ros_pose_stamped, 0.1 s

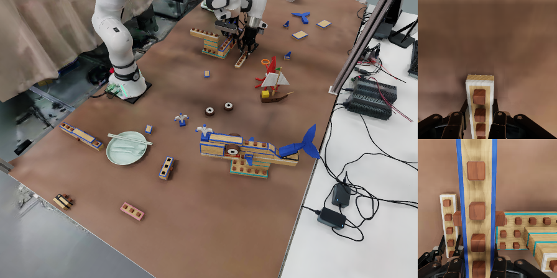R 349 -16 129, -3 16 -99, -100 -7 2, 32. L 422 42 14, 0 -38 -93, 100 5 -2, 32. Camera 838 -1160 901, -28 50 -82, 88 48 -1
right_pose: {position: {x: 0.3494, y: -0.0161, z: 0.1286}, orientation: {x: -0.727, y: 0.682, z: 0.066, w: 0.051}}
right_gripper: {position: 0.0323}
left_pose: {position: {x: 0.4223, y: 0.0424, z: 0.0144}, orientation: {x: 0.676, y: 0.712, z: -0.140, w: 0.131}}
left_gripper: {position: 0.0317}

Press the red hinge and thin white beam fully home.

right_pose: {position: {x: 0.3567, y: 0.0090, z: 0.1150}, orientation: {x: -0.723, y: 0.687, z: 0.057, w: 0.056}}
right_gripper: {position: 0.0006}
left_pose: {position: {x: 0.4223, y: 0.0424, z: 0.0144}, orientation: {x: 0.675, y: 0.713, z: -0.139, w: 0.131}}
left_gripper: {position: 0.0000}
